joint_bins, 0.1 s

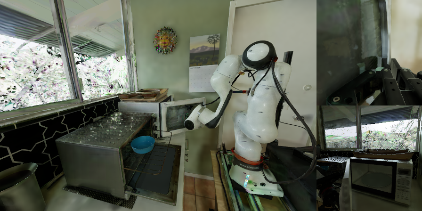R joints 7 -15 -27 -165 -92 93 -21, 212 -345 143, -27 -95 -13, -95 29 -11, 10. Camera 241 661 477, 36 -90 -23, -93 -36 -4

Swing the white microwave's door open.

131 128 131 128 138 124 130 0
